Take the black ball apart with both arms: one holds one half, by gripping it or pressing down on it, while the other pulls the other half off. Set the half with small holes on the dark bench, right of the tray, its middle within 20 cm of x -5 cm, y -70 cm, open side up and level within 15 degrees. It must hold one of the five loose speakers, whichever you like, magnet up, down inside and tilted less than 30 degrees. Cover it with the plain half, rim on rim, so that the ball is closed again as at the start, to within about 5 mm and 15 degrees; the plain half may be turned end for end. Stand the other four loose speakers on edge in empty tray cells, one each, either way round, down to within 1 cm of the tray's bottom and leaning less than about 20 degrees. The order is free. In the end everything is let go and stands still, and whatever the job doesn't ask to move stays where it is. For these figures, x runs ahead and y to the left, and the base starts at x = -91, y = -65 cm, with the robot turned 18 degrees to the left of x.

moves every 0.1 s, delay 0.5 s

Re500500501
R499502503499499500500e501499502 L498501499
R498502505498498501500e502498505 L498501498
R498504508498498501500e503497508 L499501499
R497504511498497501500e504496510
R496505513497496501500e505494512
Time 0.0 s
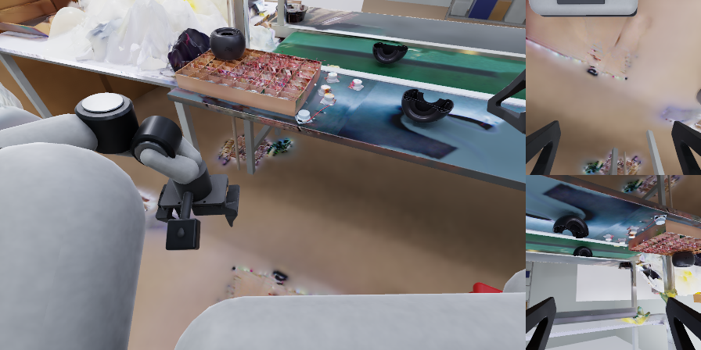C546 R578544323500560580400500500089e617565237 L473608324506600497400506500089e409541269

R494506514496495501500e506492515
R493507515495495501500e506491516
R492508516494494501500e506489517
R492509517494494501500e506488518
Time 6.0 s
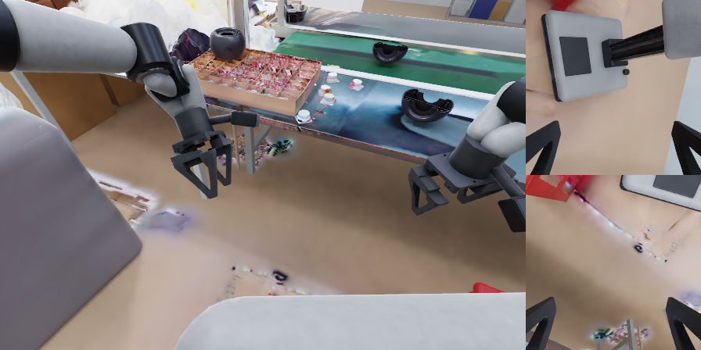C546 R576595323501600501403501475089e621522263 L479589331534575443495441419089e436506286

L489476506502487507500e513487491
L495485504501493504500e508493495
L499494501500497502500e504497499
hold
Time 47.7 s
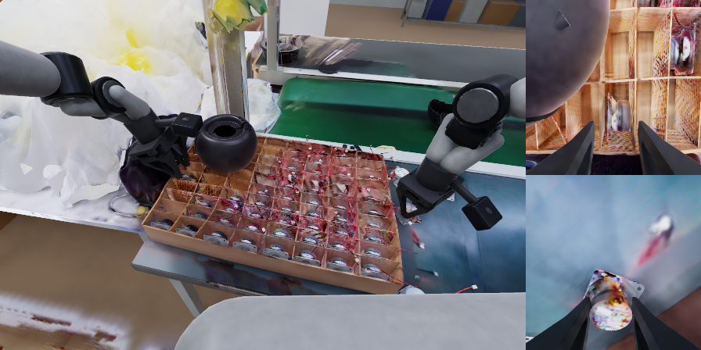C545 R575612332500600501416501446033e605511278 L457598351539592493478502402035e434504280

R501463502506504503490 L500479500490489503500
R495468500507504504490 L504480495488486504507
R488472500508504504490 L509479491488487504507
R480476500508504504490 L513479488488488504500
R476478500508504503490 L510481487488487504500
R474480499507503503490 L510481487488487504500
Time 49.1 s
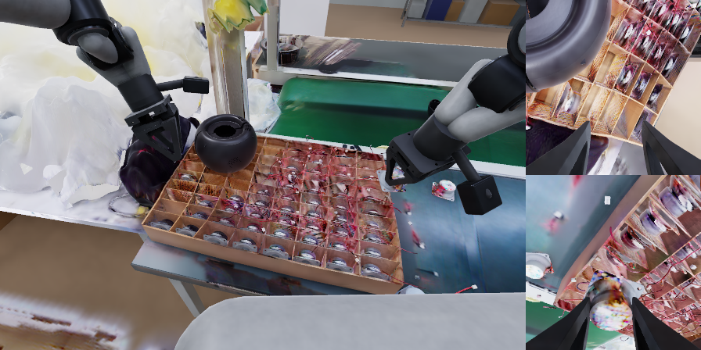C545 R558586332490597524410501456033e606499262 L460580343533591475521467408041e442493275

R475480499508503503490 L510480488488486503500
R486488499504502502490 L506488493493492502500
R496495500 L505494498498497500500
R501498502 L503498499
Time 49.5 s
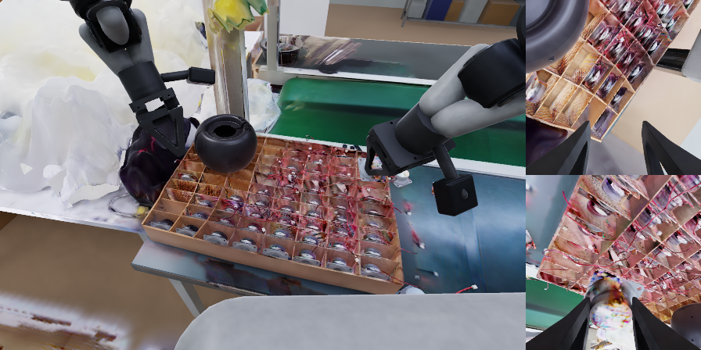C545 R547578331487593534408502461033e605496258 L464574338533588465540453421041e446490275

R501498502 L503498499
R501498502 L503498499
R500499501 L502498499
L501498500
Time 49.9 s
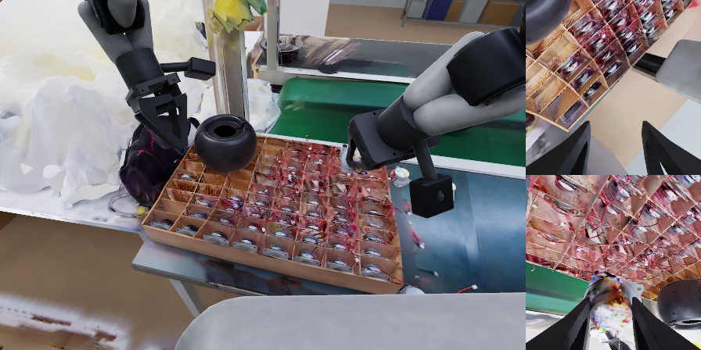C545 R538572330485589543406500465033e604494255 L466567334534584459554446435041e450488276

L501498500
hold
hold
hold
hold
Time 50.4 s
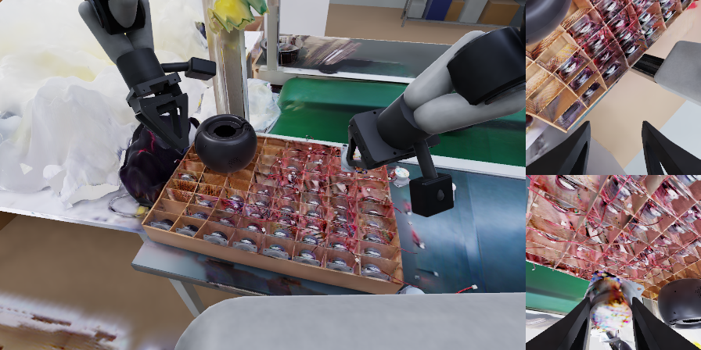C545 R538572330485589543406500465033e604494255 L467567334535584459554446436041e450488276

R496503503501499499490e499500506
R484513511505495496490e496503524
R465525518510489493490e491509547
R439533516512484495490e485518565
R413532506514481501490e479529573
R395523493515480509490e473539572
R388509477513481516490e469546565
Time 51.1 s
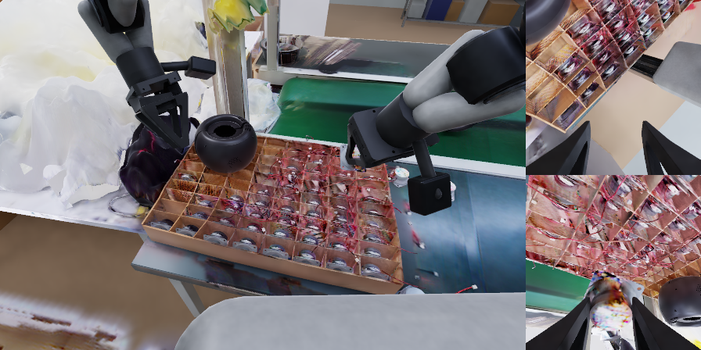C545 R537572332485588545406502465033e603495258 L467567334536584459555445436041e450488276

R395493468511484520490e469546552
R417485466507488519490e472539537
R449488474503493513490e482526521
R479494488501497505490e492511509
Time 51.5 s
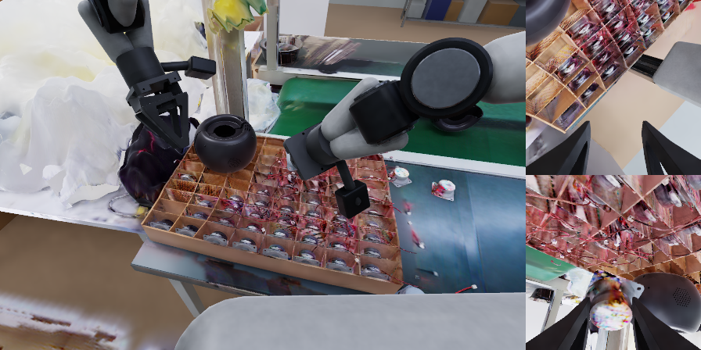C545 R511581340477576560415514450033e597503281 L467567334536584459555445436041e450488276

R495499496
R498500498
R499501498
R500500498
